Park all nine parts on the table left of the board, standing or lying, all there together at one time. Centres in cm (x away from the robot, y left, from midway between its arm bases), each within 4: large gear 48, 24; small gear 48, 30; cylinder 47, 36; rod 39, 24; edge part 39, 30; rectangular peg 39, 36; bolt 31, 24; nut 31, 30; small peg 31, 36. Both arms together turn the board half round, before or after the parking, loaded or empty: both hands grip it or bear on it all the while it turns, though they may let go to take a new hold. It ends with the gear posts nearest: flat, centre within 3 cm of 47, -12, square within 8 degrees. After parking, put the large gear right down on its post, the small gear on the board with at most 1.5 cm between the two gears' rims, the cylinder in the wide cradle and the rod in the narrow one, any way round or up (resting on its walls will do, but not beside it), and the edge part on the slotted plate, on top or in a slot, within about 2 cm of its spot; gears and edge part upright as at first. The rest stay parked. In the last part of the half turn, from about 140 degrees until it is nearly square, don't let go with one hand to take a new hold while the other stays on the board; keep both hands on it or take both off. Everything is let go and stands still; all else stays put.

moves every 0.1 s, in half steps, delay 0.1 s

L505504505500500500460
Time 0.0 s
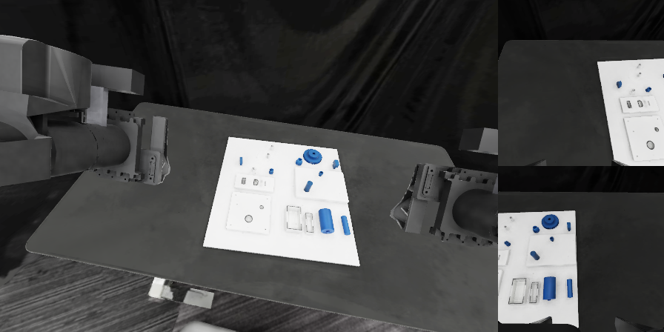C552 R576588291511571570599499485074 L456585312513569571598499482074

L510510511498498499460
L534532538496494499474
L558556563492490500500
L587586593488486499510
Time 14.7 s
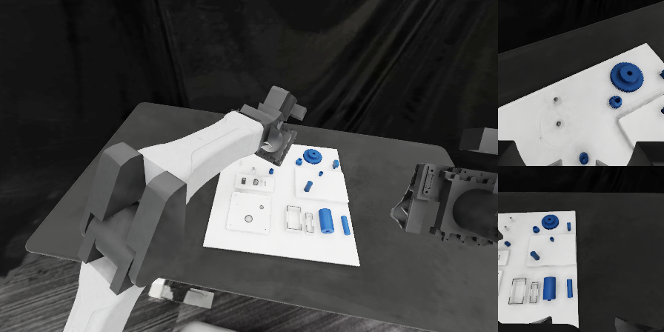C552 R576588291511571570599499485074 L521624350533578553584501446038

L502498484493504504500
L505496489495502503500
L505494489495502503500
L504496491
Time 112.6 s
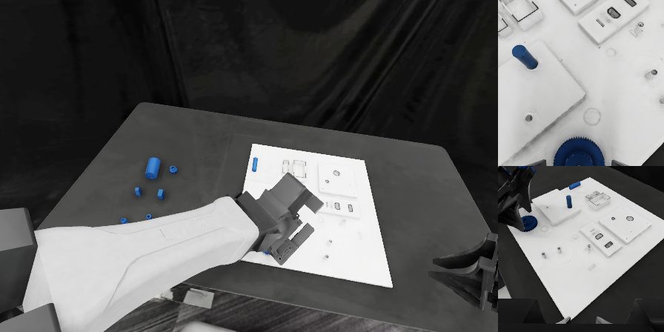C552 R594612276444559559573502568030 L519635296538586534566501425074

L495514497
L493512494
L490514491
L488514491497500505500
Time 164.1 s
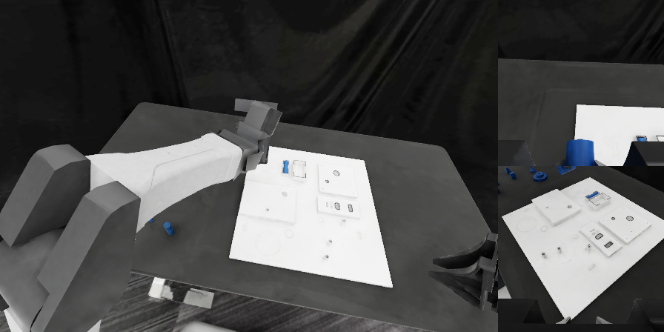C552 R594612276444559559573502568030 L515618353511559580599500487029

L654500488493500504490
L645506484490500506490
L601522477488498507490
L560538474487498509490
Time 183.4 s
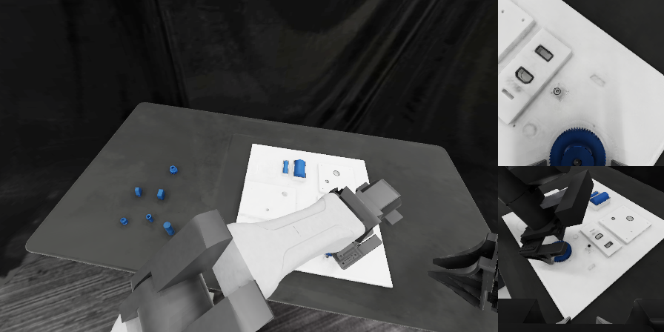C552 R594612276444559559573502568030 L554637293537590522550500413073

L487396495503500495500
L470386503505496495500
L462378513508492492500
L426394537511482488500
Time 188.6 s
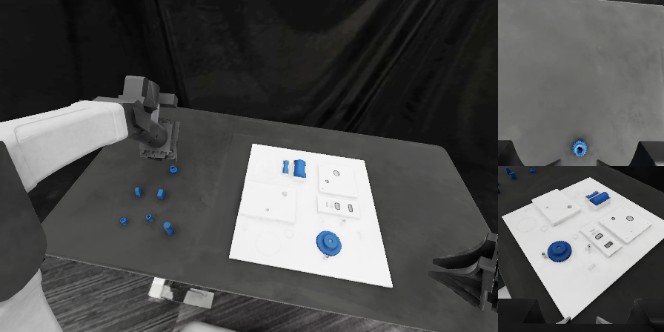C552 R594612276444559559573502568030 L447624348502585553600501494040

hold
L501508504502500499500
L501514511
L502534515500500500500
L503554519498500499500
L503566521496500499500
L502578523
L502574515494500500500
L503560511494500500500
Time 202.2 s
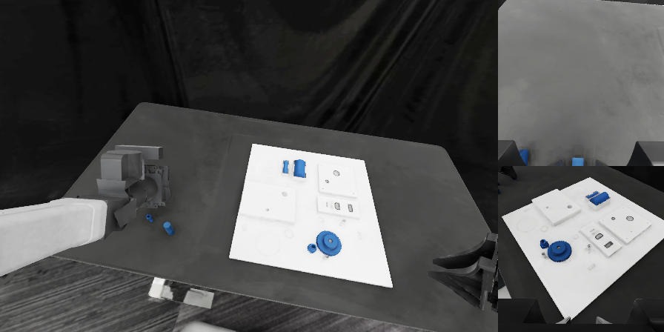C552 R594612276444559559573502568030 L444636327501568574600501498038

hold
hold
hold
L499498502501500498462
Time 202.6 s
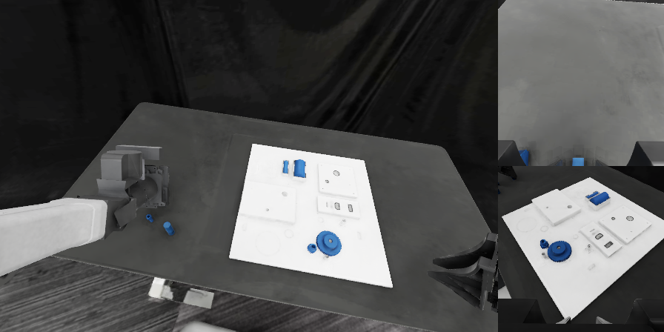C552 R594612276444559559573502568030 L444636327501568574600501497038

L499498502501500498462
L501498502501500498477
L501498502500500500492
L501498502500500500492
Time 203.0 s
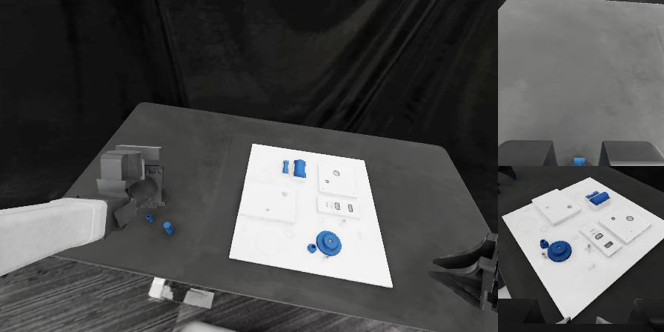C552 R594612276444559559573502568030 L444636327501568574600501497009

L501498502501500498492
L501486498
L500474492
L502440478
L501406463
L528400464502504501492
L553418470500508500492
L604462473494516500492
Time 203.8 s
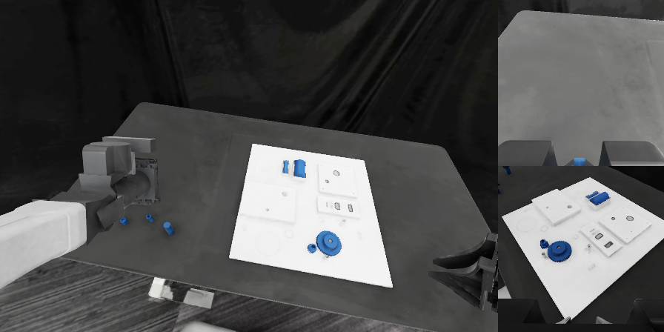C552 R594612276444559559573502568030 L449621325505564577600501493009

L642496469487522501492
L665506470489522501492
L666506481491520502492
L664504489493518502492
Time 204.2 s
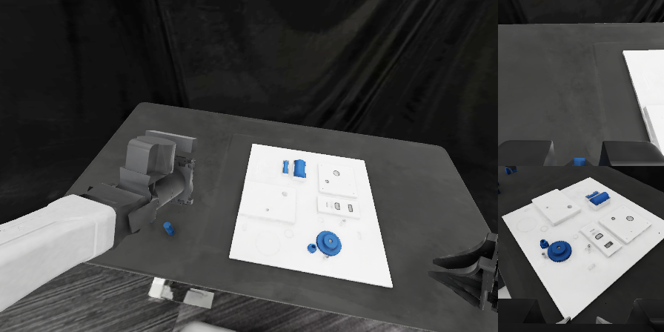C552 R594612276444559559573502568030 L474621322519566573597500475009

L661502492495516503492
L661498492497516503492
L664498491497518503492
L664500491497518505492
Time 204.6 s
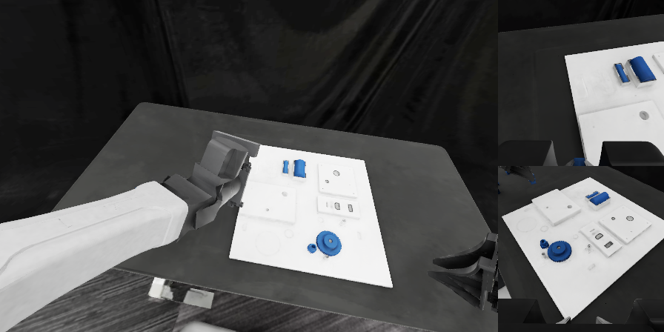C552 R594612276444559559573502568030 L508621323532566568591500458009

L662502490497520505492
L660504488497520505492
L661506484496522507492
L661508484496522509492
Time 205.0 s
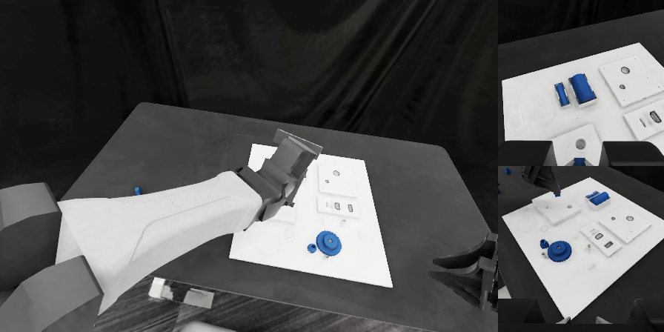C552 R594612276444559559573502568030 L535620323542564564584499446009

L662510482496524509492
L653514478495524511492
L643518475495526513492
L604534473492522514492
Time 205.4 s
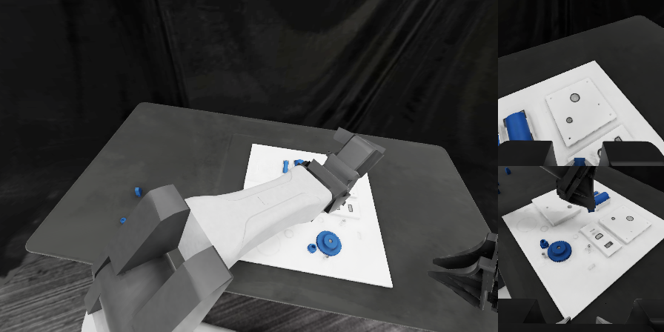C552 R594612276444559559573502568030 L568618325552561559576499434009

L570548471492518516492
L521566466489512518492
L499574471489508518492
L489570472492506516492
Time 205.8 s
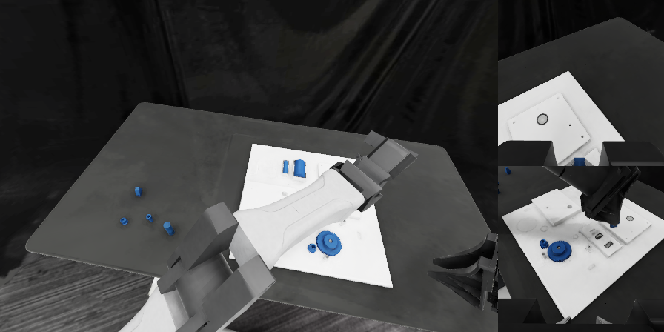C552 R594612276444559559573502568030 L575623324554563556572500431009

L490566475493504513492
L492564475493504513492
L499552479496504509492
L505536483498504506492
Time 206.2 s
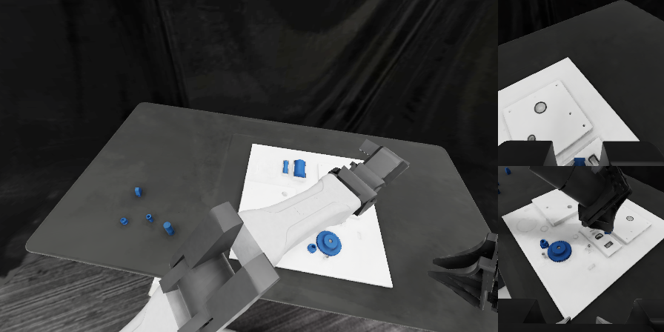C552 R594612276444559559573502568030 L573628323551566554572501431009

L505528483
L505526483
L503528482497504503492
L503528482497504505492
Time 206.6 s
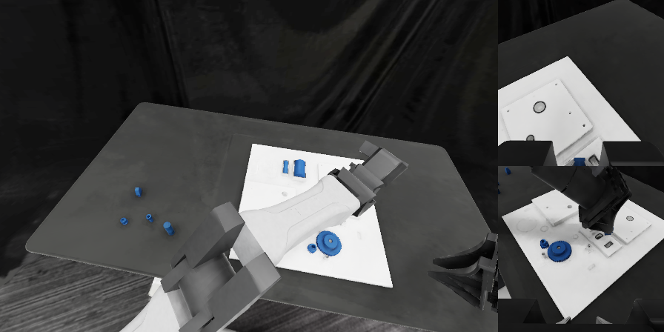C552 R594612276444559559573502568030 L573629323552566555572501431009

L503528482497504505492
L503520482
L502516484
L501512488
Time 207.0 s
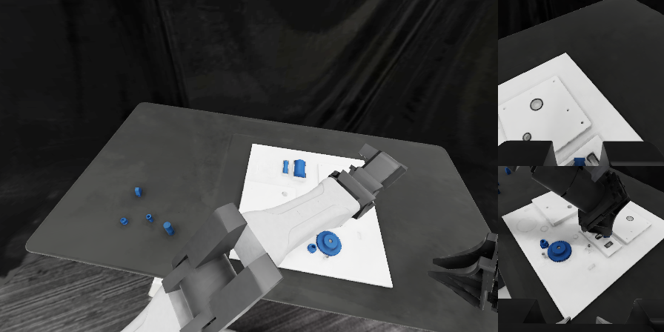C552 R594612276444559559573502568030 L573631322551567553571501430009

L501506496
L498504501
L497502503
L497500503
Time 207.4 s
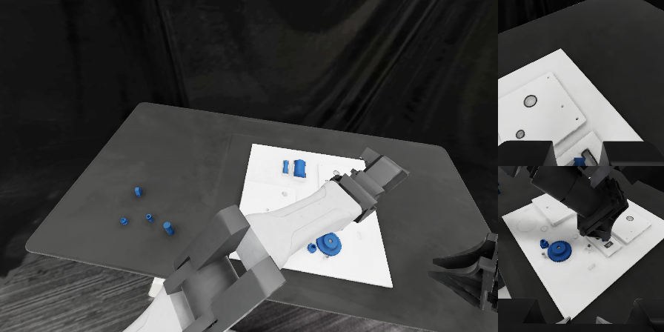C552 R594612276444559559573502568030 L574632321551568553571502429009

L497498503
L497498503
L497498503
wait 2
L500498500500500500516
L500498500500500500516
L500498500500500500515
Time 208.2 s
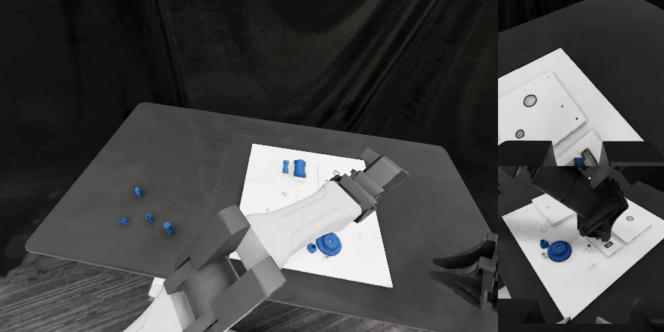C552 R594612276444559559573502568030 L574632321551568553571502429027

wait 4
L496486499
L495474497
L489438493
L482400489
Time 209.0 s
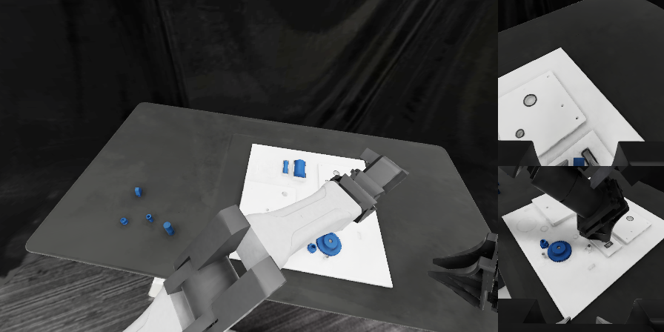C552 R594612276444559559573502568030 L573633320550569552571502429024

L469382486501494498500
L460366486502488494500
L419366477500472494500
L380380469495456495500
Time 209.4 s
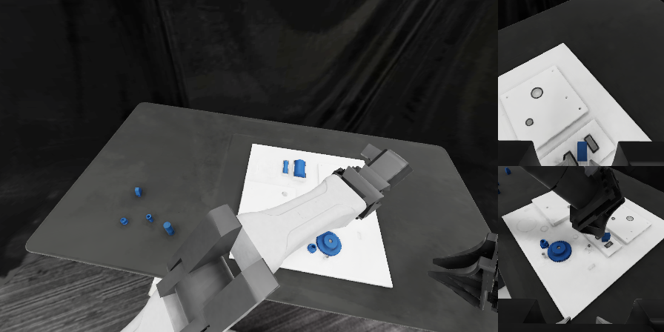C552 R594612276444559559573502568030 L568624317548572551572502430024

L338400462488440499500
L322410468487430501500
L311418474487422503500
L303422472486420505500
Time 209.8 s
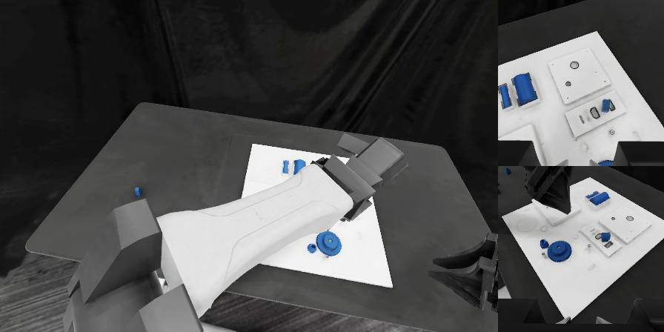C552 R594612276444559559573502568030 L545613309532578555587499451024

L299426464486420505500
L296430457484420506500
L311438457486426507500
L327446457488432507500
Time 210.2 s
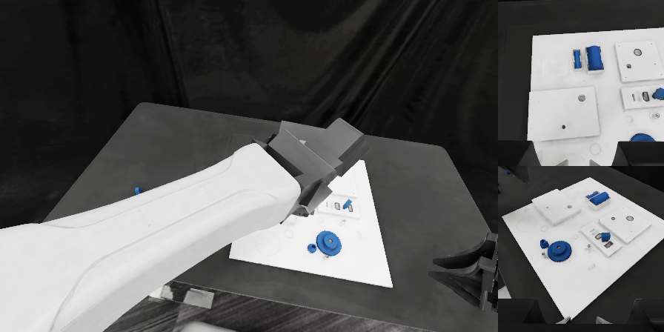C552 R594612276444559559573502568030 L517604304510583555599499484024

L371462464492448506500
L408474472495462505500
L445480482499476504500
L464484489501484502500
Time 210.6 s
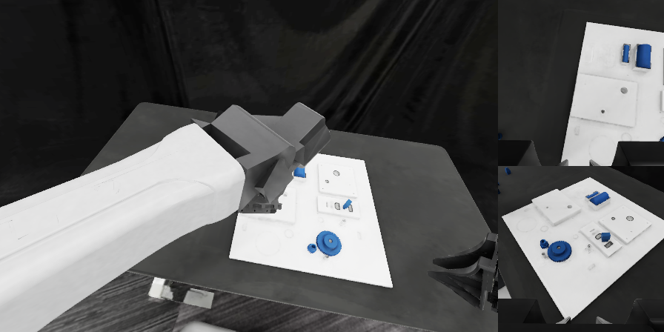C552 R594612276444559559573502568030 L504601300497587550600502502024

L470482494504488501500
L476480498506488500500
L477480500507490498500
L477480500507490498500
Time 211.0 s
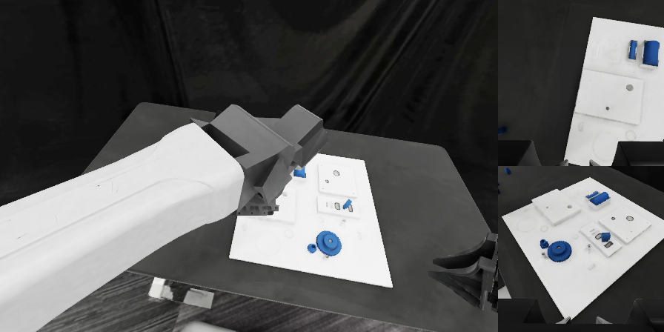C552 R594612276444559559573502568030 L503601299496587549600503504024

L479480501506492500500
L487484503506494500500
L496492501
hold
